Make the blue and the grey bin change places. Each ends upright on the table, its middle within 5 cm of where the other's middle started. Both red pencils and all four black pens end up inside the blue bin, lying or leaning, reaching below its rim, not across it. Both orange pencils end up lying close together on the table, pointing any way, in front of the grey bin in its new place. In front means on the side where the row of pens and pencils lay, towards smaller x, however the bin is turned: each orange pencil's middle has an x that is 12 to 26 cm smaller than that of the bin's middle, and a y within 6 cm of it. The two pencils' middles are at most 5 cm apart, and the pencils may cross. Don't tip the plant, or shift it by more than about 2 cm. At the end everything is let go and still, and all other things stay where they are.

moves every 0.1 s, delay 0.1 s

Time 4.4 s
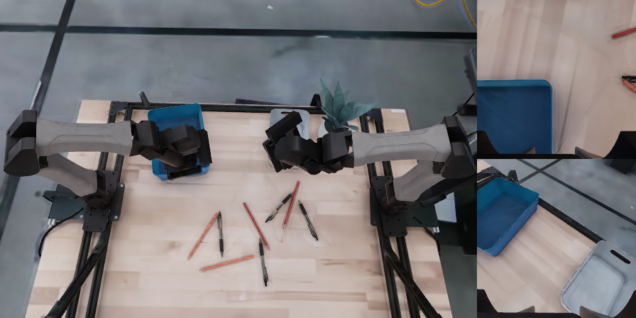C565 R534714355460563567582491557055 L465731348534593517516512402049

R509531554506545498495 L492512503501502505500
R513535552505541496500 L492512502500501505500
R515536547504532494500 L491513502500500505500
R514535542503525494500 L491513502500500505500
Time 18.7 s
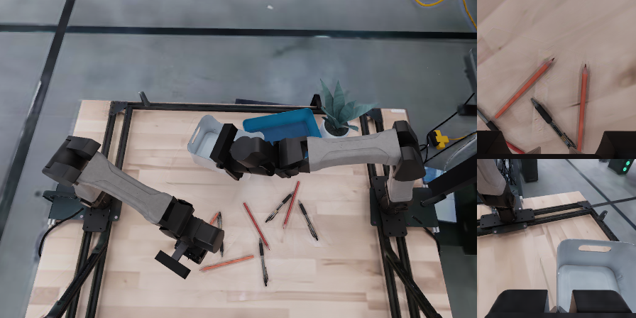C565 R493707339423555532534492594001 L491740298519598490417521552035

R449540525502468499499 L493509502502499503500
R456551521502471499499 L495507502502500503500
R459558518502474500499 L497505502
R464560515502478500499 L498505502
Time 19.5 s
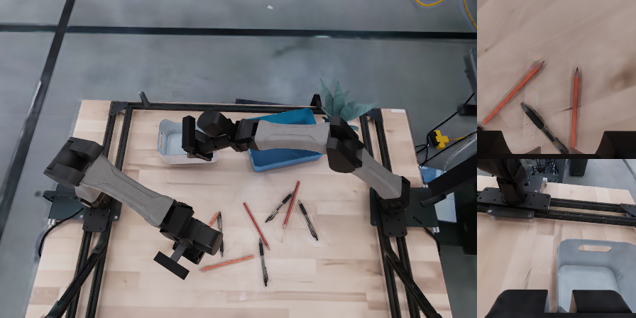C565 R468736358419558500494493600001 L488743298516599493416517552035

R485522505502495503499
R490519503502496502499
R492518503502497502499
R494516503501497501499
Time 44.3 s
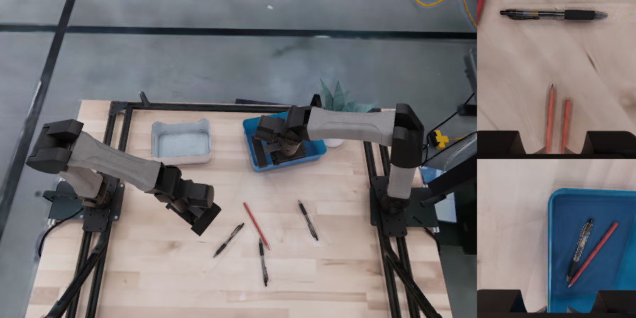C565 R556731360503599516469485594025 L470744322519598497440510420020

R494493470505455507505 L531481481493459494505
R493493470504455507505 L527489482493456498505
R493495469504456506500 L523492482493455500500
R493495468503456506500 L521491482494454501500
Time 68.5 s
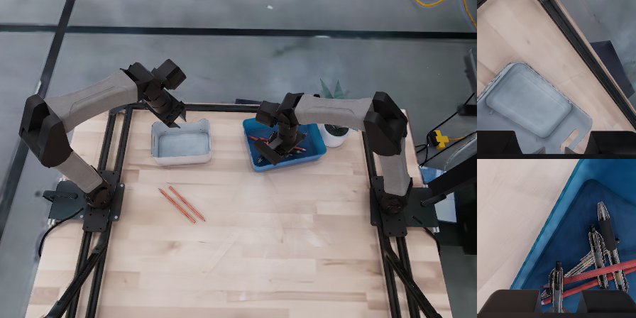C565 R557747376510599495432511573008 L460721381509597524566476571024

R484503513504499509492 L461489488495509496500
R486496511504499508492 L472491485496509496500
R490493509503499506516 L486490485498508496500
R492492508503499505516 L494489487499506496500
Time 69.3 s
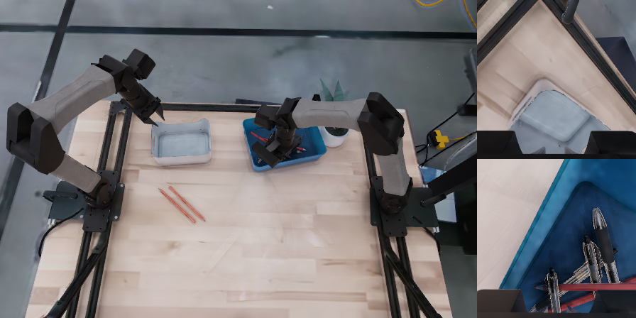C565 R555752377506600496431507572024 L446721381512598515570480569024

R495426502503499505500 L500491493502501497500
R499416495503498506500 L500495495
R507422477503494507500 L500499497
R513430462502491507500 L500502498
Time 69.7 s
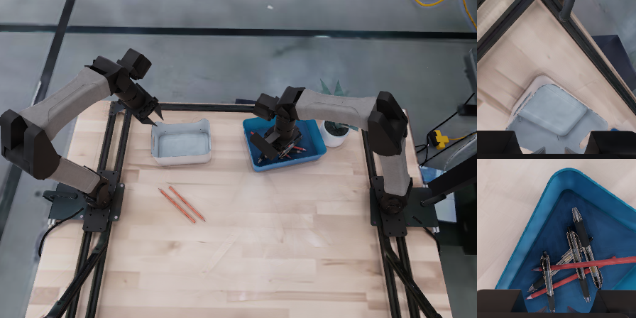C565 R552738378503600498431503572024 L446718379516597517570477568024

R515446441503485509500
R520462428502482509500
R521473421502481510500
R513474424503482515500
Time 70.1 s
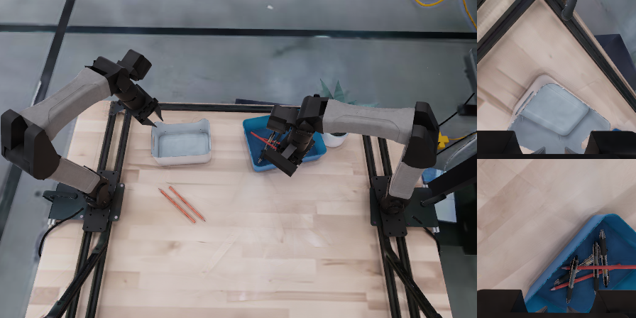C565 R557725359498600500419498559024 L446718379515597516570478568024

R506474432503485518500
R503475441503488518500
R499479459502494516500
R499482473502497513500
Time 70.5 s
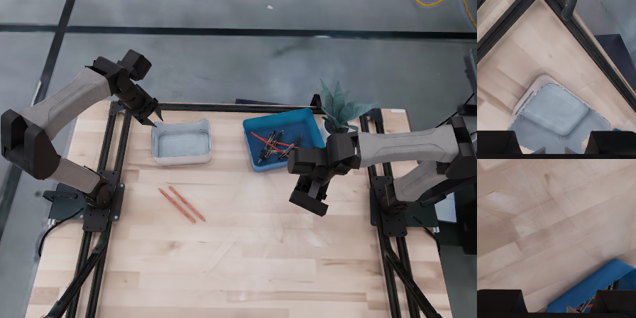C565 R561722337489599500409490540024 L446718379515597516570478568024

R497485490502501510500
R497486500502503509500
R497486504501504508500
R498486503501503508500
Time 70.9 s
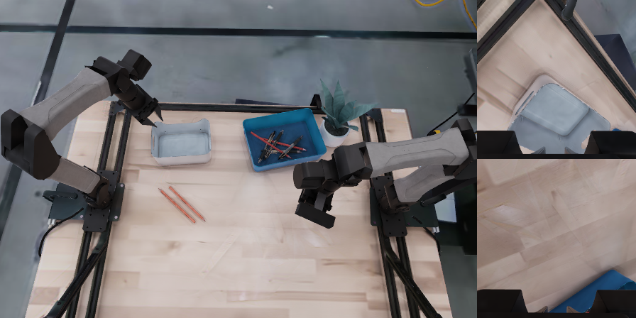C565 R561721330485599500408486536024 L446718379515597516570478568024

R498486503501503507500
R498486503501502507500
R499488503501502506500
R499492502501501504500
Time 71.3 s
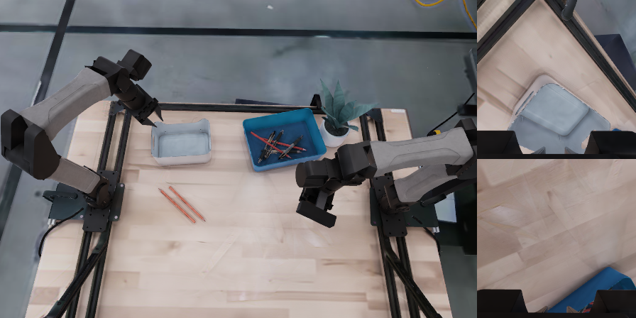C565 R561719330481598501409482537024 L446718379515597516570478568024

R499497501
hold
hold
hold
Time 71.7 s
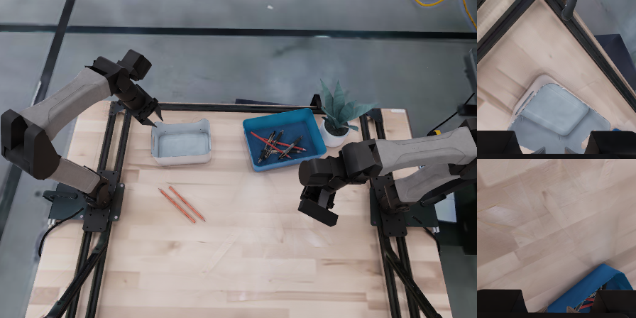C565 R561717331478598502410479538024 L446718379515597516570478568024

hold
hold
hold
hold
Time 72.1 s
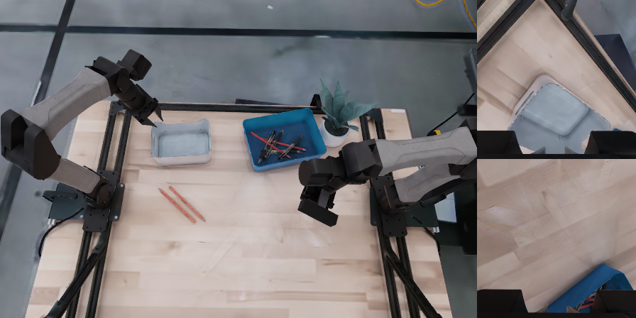C565 R561717331478597502410479538024 L446718379515597516570478568024

hold
hold
hold
hold
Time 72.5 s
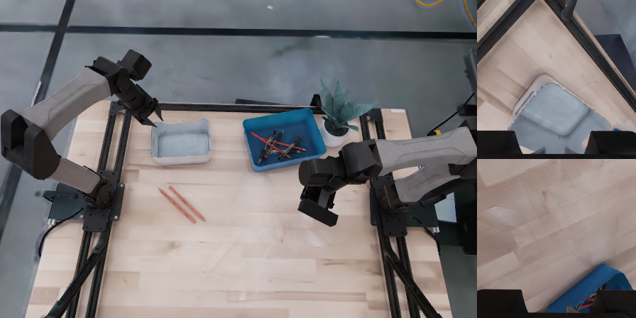C565 R561717331478597502410479538024 L446718379515597516570478568024

hold
hold
hold
hold
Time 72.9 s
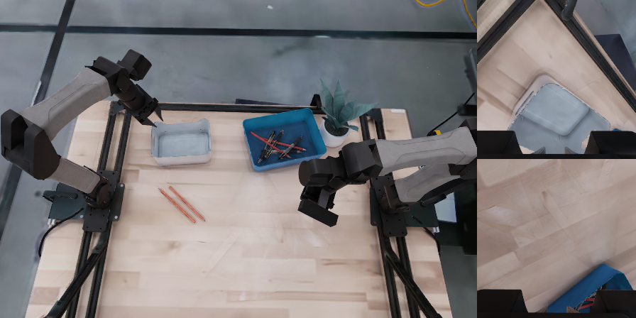C565 R561717331478597502410479538024 L446718379515597516570478568024

done
